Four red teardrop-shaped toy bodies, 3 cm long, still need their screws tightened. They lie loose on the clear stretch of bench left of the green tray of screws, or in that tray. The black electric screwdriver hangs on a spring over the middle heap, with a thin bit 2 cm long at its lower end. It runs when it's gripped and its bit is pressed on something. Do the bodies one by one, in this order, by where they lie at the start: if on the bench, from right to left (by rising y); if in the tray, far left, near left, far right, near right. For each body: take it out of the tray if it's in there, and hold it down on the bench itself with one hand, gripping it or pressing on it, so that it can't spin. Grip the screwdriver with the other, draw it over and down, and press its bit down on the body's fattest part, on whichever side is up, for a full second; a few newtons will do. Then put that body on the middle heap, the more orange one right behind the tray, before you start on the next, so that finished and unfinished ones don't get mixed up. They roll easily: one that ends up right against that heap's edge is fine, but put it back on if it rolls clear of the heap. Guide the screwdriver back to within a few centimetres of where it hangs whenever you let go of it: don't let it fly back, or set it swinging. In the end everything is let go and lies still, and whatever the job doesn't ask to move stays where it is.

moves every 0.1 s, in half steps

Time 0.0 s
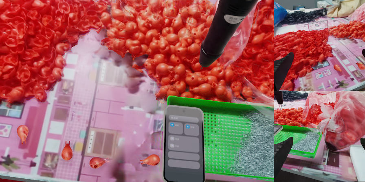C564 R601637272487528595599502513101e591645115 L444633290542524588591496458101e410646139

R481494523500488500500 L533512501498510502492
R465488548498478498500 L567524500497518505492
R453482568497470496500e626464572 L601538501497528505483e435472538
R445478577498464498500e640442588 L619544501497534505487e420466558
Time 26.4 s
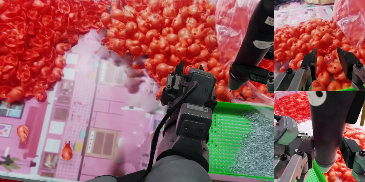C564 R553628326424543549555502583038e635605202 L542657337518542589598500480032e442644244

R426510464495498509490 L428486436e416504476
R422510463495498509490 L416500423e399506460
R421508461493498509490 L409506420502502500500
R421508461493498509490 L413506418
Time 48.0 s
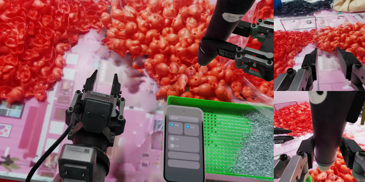C564 R542624335422537550554501584038e629610211 L503650327512532594599499488030e410644227

R504502499
hold
hold
hold
hold
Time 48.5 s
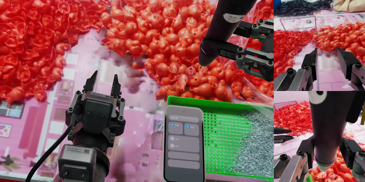C564 R543624335422538550554501584038e629609211 L503650327512532594599499488030e410644226

hold
hold
R500500502500500502528
R500500502500500502528
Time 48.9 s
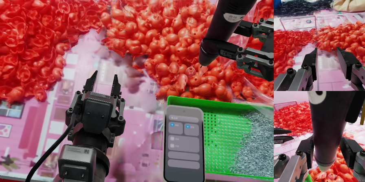C564 R543624335422537550554501584048e629609211 L503650327512532594599499488030e410644226

R498502500500500500524
R496502499500500500508
hold
hold
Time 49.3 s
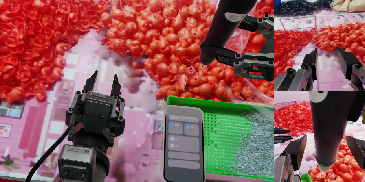C564 R543625335422537550555501584064e630609210 L503650327512532594599499488030e410644226

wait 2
R520498487500500500505
R541498474500500500505
R569498460500500500510
R579500448500500500508
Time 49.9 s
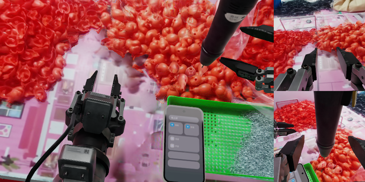C564 R553624329422537550554502584072e633608204 L503650327512532594599499488030e410644226

R572500457500500500509
R554500466500500500505
R526500482
R509502495
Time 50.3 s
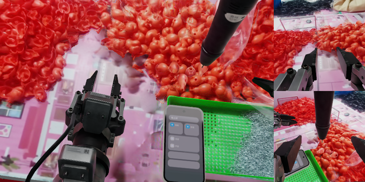C564 R562624323422537551555502584078e637605196 L503650327512532594599499488030e410644226

R496500499
R498500498
hold
hold
